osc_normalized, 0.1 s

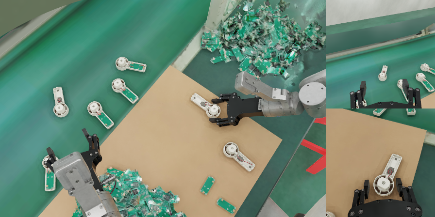R 360 -141 22, 64 52 -57, 63 -77 0, 53. L 467 219 215, 96 -15 -24, -16 -99 -2, 71. Camera 219 182 804, 29 -25 -92, -65 -76 0

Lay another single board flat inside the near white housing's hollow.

[0.005, 0.000, 0.009, 0.000, 0.000, 0.000, -0.51, 0.000, 0.000, 0.000, 0.000, 0.000, 0.000, -1.00]
